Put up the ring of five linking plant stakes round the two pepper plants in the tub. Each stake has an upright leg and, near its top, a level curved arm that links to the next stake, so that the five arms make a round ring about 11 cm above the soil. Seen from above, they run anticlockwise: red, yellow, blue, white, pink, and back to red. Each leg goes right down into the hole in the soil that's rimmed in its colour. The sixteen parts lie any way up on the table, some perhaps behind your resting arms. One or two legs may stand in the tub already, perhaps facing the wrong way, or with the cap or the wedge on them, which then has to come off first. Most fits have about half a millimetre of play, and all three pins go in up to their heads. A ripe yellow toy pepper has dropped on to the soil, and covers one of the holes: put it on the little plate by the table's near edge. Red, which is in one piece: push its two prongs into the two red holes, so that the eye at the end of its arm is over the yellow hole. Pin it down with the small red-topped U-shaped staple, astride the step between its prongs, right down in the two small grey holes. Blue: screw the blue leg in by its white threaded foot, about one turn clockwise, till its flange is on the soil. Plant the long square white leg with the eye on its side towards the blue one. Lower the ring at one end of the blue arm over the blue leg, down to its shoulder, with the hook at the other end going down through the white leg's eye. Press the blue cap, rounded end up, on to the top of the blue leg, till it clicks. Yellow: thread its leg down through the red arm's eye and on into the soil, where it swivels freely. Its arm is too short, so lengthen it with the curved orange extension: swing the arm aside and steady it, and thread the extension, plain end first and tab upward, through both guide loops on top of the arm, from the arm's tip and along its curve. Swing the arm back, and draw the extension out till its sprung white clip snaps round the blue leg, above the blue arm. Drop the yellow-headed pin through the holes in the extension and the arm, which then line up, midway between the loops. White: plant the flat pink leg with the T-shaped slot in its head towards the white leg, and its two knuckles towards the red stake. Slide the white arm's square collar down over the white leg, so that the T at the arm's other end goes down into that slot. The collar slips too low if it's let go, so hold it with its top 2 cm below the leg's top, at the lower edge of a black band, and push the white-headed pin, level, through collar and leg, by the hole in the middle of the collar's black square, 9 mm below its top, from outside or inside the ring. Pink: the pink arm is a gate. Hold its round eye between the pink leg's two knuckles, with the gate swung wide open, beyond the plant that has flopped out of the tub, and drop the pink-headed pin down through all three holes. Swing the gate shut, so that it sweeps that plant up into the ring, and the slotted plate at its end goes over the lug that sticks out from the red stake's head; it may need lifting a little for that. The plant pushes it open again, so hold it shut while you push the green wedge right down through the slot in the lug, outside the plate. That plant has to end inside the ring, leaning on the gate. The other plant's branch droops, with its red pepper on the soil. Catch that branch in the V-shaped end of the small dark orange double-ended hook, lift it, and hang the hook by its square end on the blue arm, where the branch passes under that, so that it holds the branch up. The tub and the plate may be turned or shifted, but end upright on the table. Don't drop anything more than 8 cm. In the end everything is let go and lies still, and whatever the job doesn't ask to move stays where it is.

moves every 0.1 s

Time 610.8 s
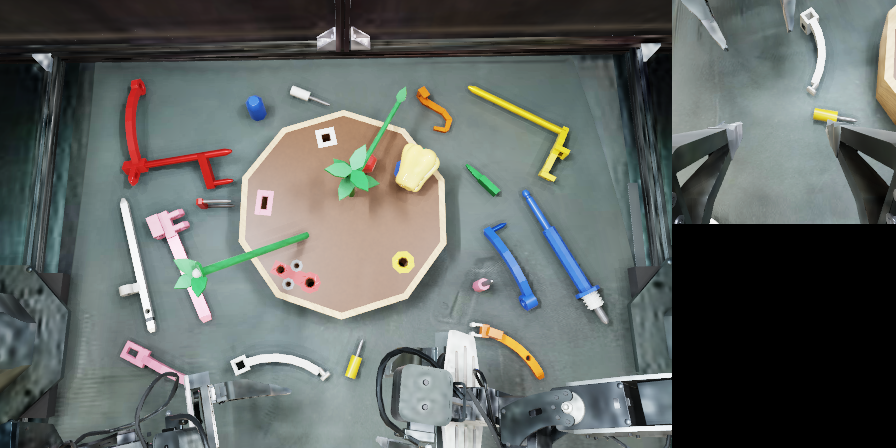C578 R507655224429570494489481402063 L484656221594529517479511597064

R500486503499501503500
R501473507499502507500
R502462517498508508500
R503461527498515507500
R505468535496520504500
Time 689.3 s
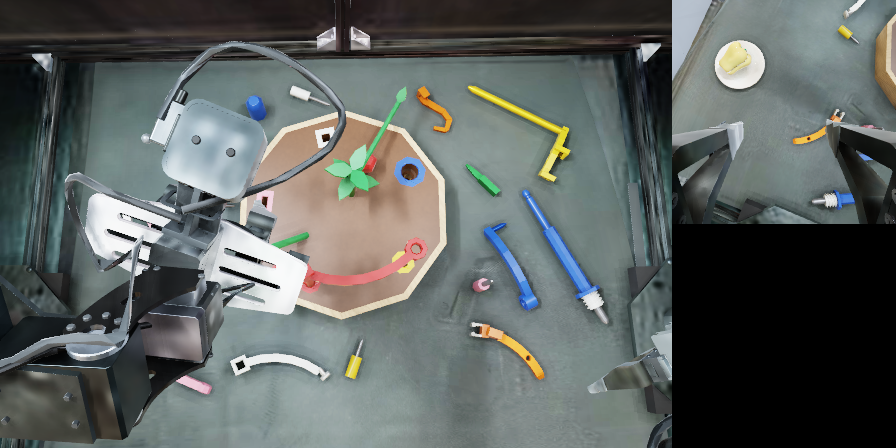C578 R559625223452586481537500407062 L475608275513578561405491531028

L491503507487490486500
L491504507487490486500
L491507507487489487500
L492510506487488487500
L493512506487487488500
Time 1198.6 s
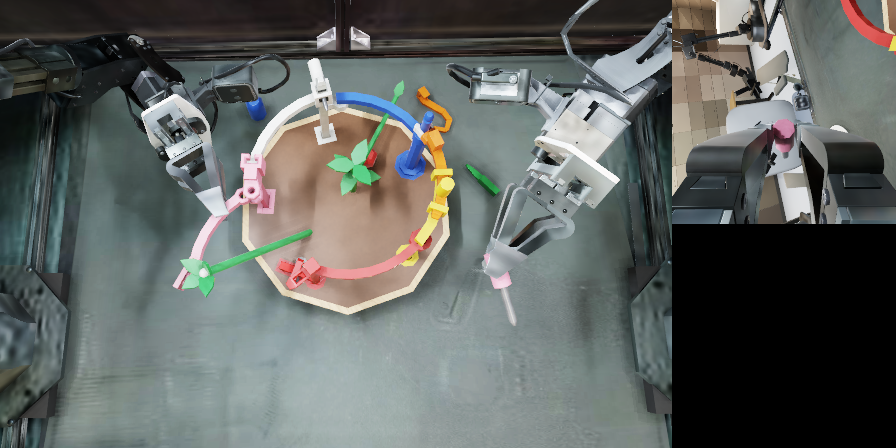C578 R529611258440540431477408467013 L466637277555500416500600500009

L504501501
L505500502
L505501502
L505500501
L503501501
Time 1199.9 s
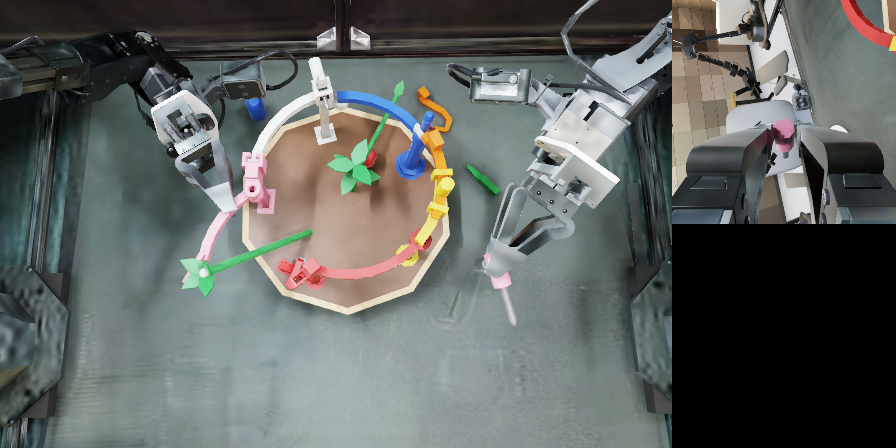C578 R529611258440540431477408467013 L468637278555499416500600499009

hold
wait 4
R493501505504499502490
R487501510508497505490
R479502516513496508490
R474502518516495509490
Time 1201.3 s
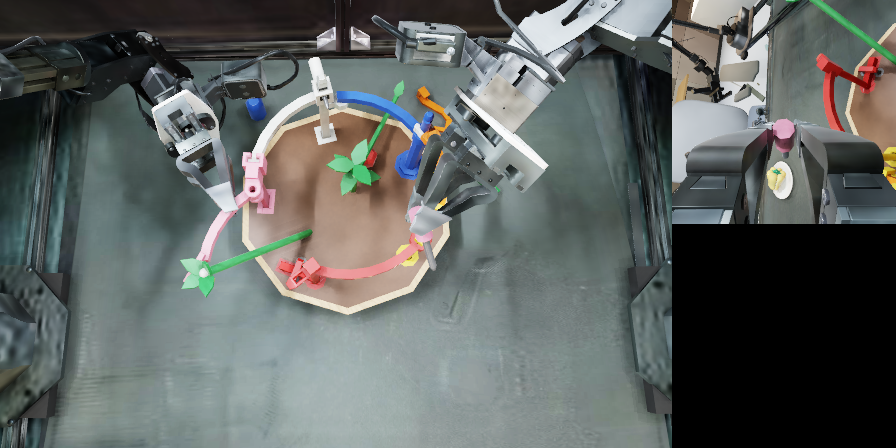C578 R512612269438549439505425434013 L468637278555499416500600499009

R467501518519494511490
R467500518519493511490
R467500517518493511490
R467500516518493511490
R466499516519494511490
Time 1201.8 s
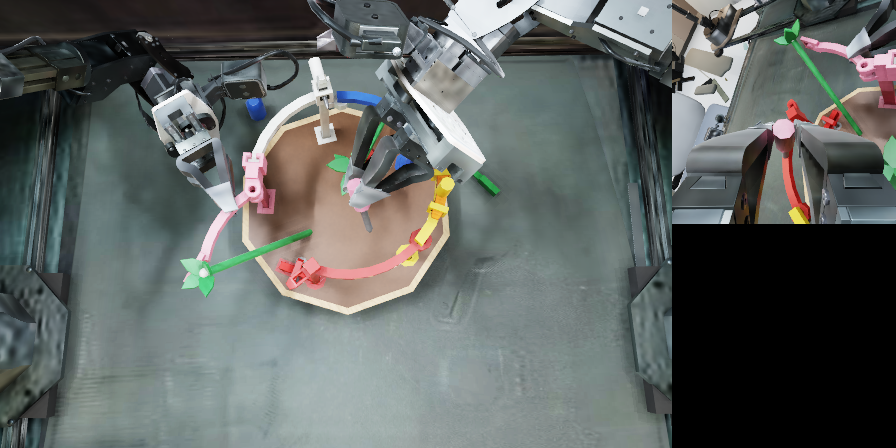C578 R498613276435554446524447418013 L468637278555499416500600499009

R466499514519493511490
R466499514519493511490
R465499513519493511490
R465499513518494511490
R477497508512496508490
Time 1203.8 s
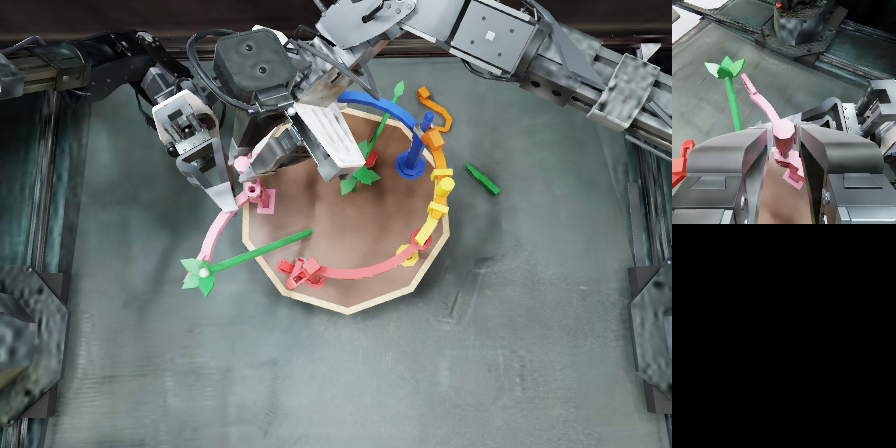C578 R472620284430558459549498413013 L468637278555499416500600499009

R499494501
R499494501
R499495501
R499495500
R499495500
R499494500
R499495500
R500494500
R500494500
R499495500
R500495501
R499495500
R500493500
R500495500
R500495501
R499494500
R500495500
R500495500
R500495500
R500494500
R500495500
R499495499500500501490
R499496497498500501490
R499497496
R499498496497500500490
R501500497
R500501497
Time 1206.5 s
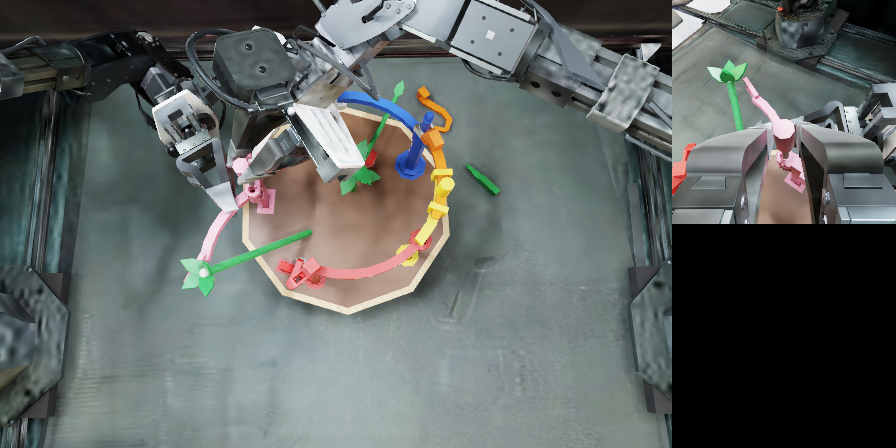C578 R471619283429557458549497413013 L468637278555499416500600499009

R500499498
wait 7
R500502500
R499503499
R500504500
R500505499
R500505499
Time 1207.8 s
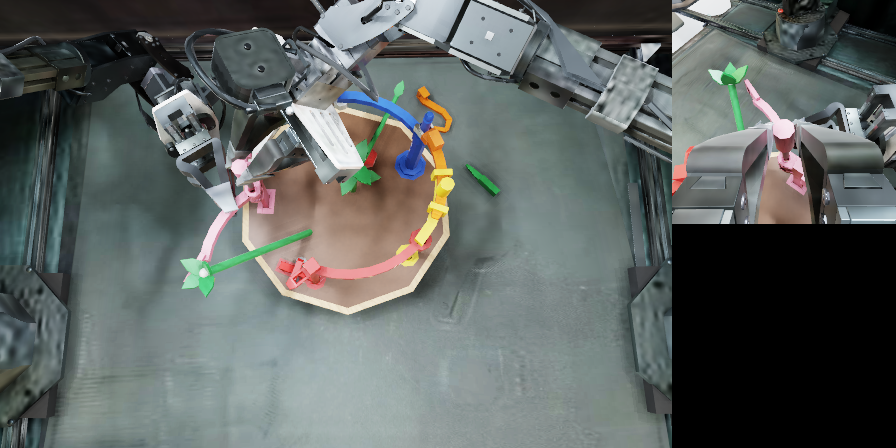C578 R471619283429556458549496413013 L468637278555499416500600499009

R500506500
R500507500
R500507500
R500507500
R501507500
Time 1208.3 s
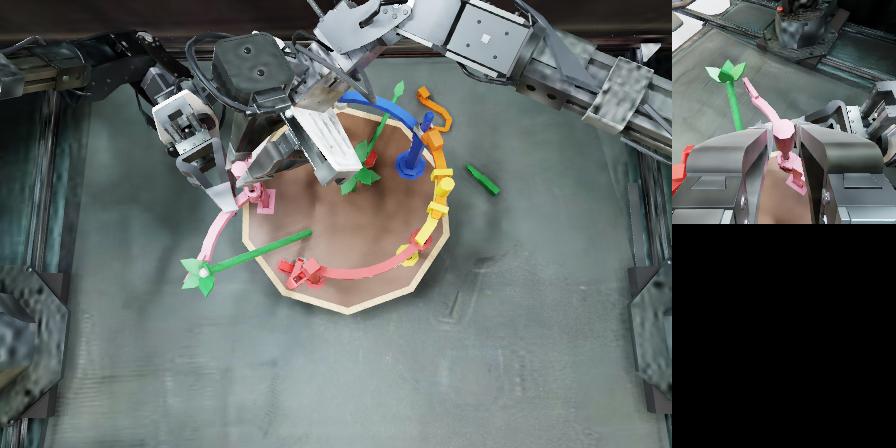C578 R471620283429556458549496413013 L468637278555499416500600499009

R501506500
R501507499
R501507500
R501507500
R501506500
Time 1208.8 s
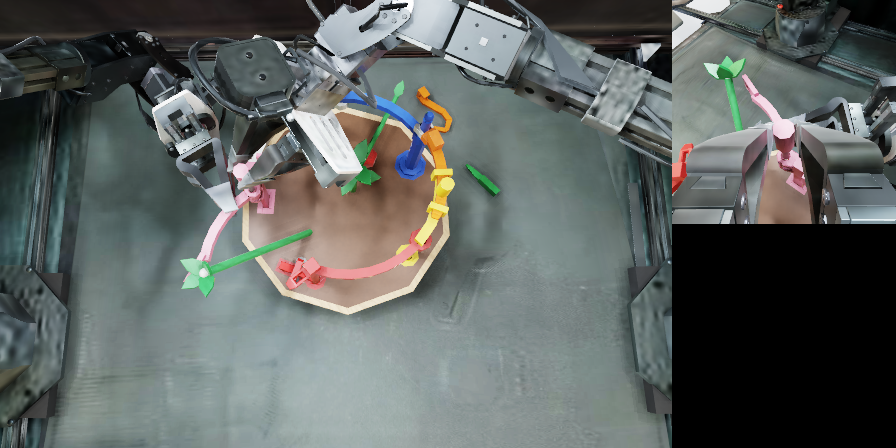C578 R471622283429556458549496413013 L468637278555499416500600499009

R501506500
R501508501
R501508500
R501507500
R501506501
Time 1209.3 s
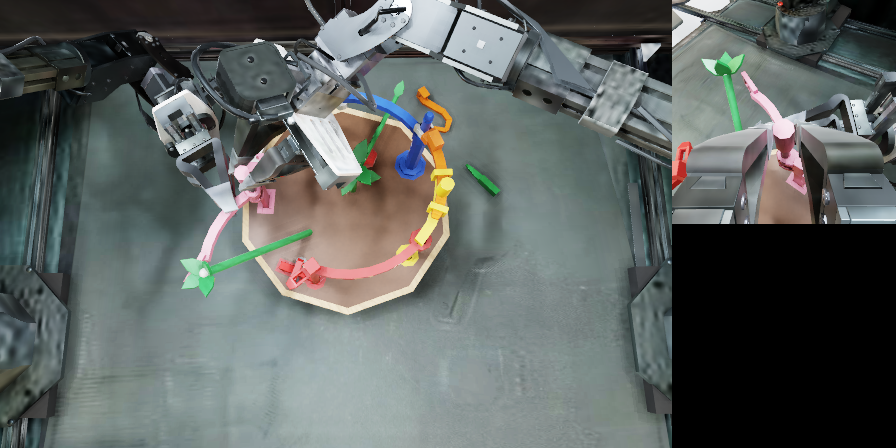C578 R471623283429556458549496413013 L468637278555499416500600499009

R501505500
R501505501
R501505501
R501504501
R502504500
R502504501
R501504501
R501504501
R501503501
R501503501
R501503500
R502504500
R502504500
R502503501
R502503500
R502503501
R502503500
R502503501
R501504501
R502503500
R502503500
R502503501
R502504501
R501503500
R501504501
R502506500
R502508501
R502510501
R502511501
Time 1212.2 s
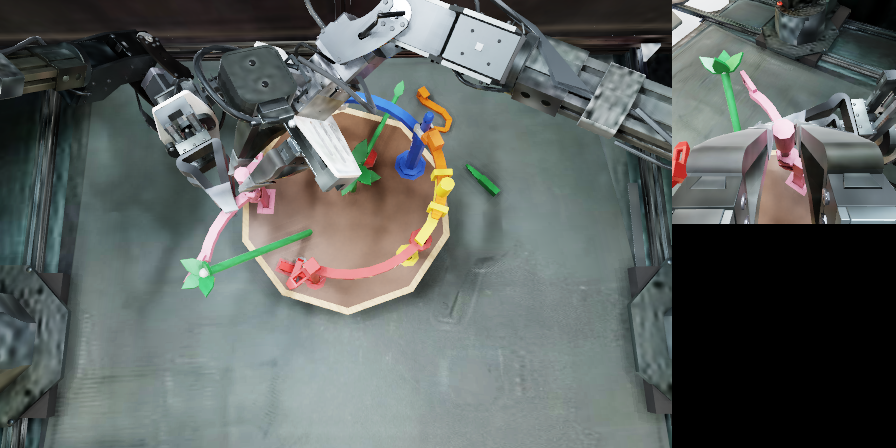C578 R471624283429556458549496413013 L468637278555499416500600499009

R502513501
R502513500
R502512500
R502511500
R502511501
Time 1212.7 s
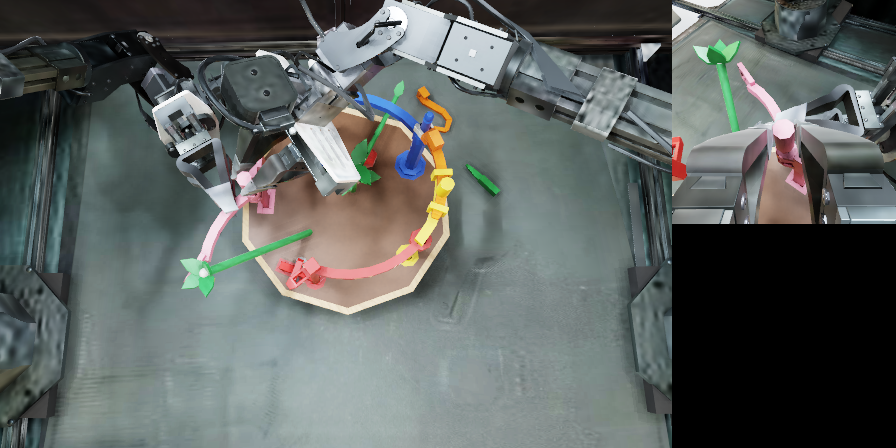C578 R471628283429556458549496413013 L468637278555499416500600499009

R502512501
R502512501
R503512501
R503509501
R502507501
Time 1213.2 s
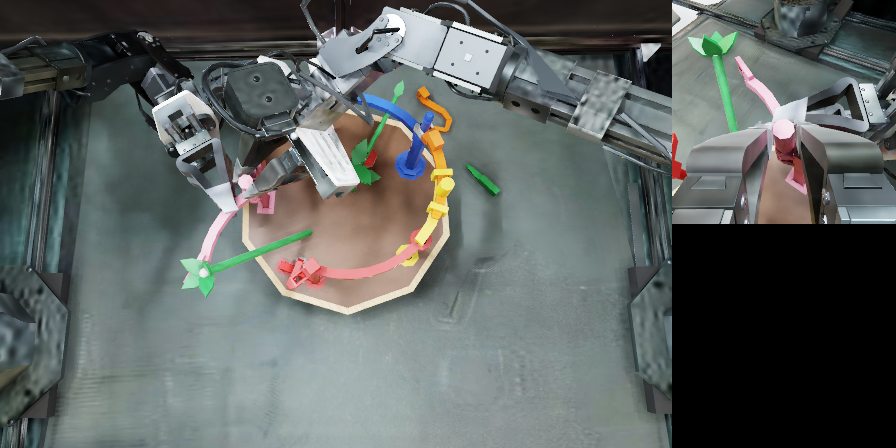C578 R471630283429556458549496413013 L468637278555500416500600499009

R502506500
R503506500
R503507501
R503507501
R502507501
R503507500
R503506501
R503507500
R503507500
R502507500
R502507501
R503507500
R503507501
R503506501
R502507500
R503507501
R503506501
R503507501
R502507501
R503506500
R502506500
R503506500
R502506500
R503506501500500499514
R503507501500500499509
R503507502501500499506
R501503501
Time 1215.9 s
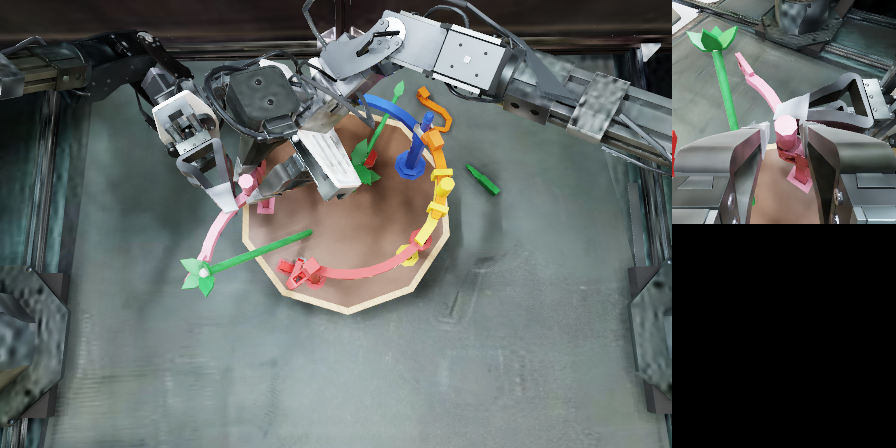C578 R471631282429556457549496413021 L468637278555499416500600499009

R501502501
hold
R502502501
R501501501
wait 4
R505495503
R509490505
R512485508
R515480512
R515475513
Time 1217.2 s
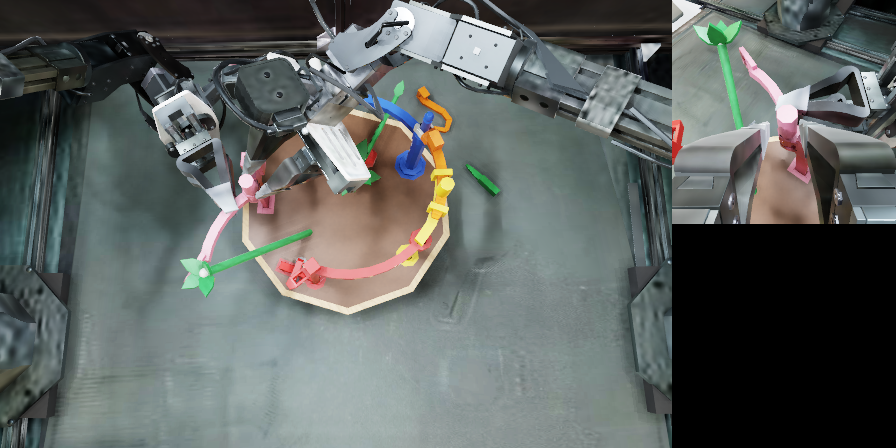C578 R474630284430557457550496413021 L468637278555499416500600499009

R515474512
R515465507502502503500
R515457503503502505500
R527453500503507502500
R539454498503512497500
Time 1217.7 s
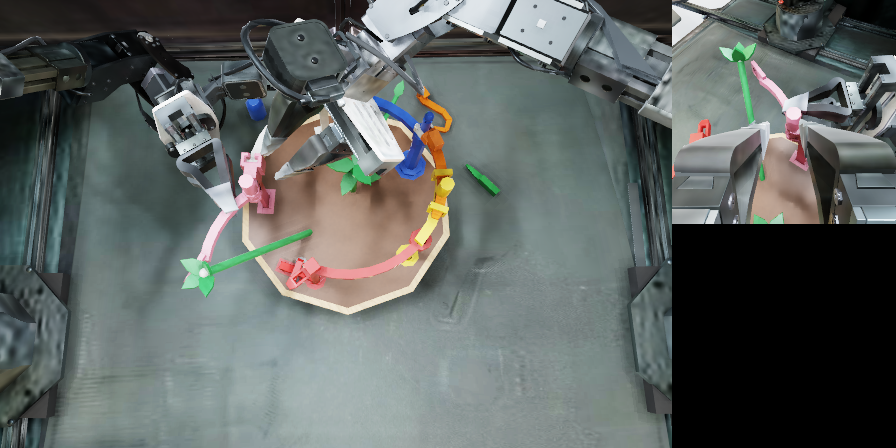C578 R482617285428557461546498411021 L468637278555499416500600499009

R544462498502515495500
R543471498502516495500
R539480499502515495500
R539484499502514495500
R541487499501515496500
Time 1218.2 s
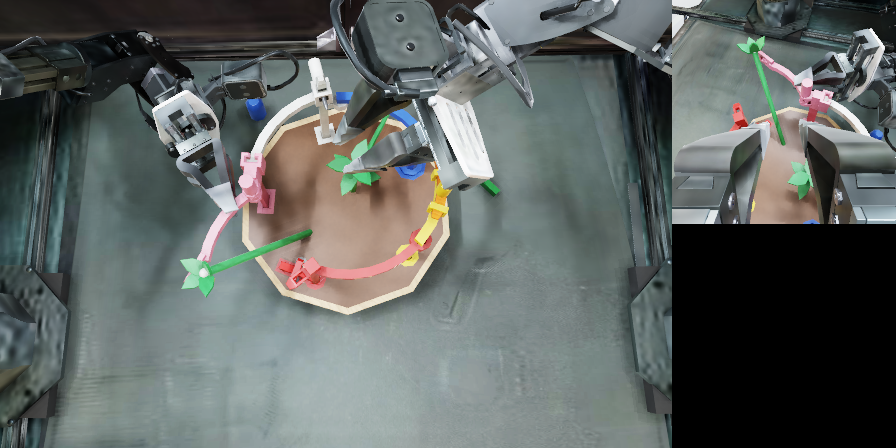C578 R499607283426564478525496403021 L468637278555499416500600499009

R541488500501515496500
R541491501501516497506
R541496500501517496506
R536498501501516497500
R536503502501516497500
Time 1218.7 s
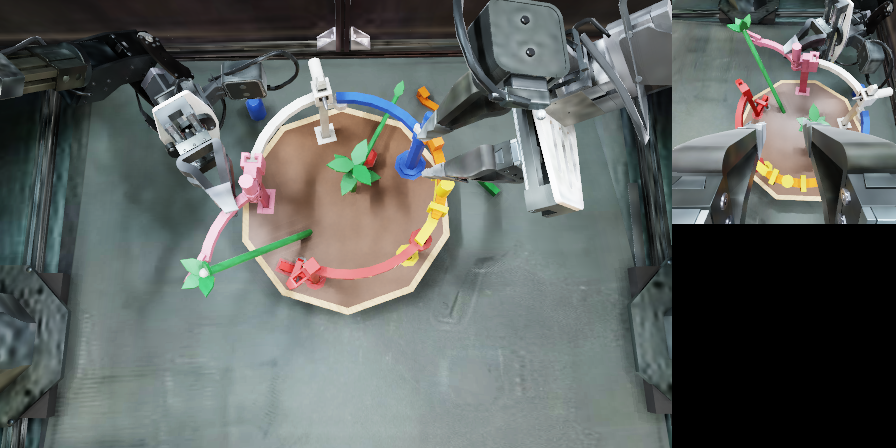C578 R516604282426568495502496400027 L468637278555499416500600499009

R538508503500518497500
R530508504500515497500
R529513505500515497500
R532520506499518496500
R525517506499514497500
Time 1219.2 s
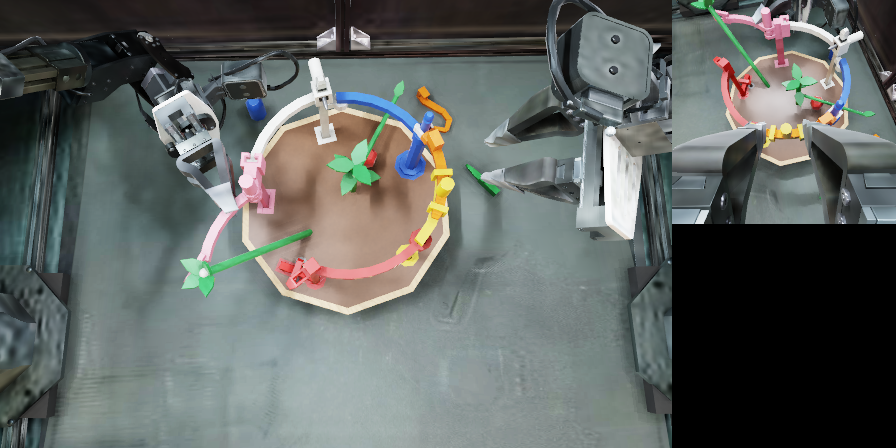C578 R530607282430570512478494403027 L468637278555499416500600499009

R523522506499513496500
R524529507497515495500
R522528507497514495500
R519531508498513494500
R518536509497513493500
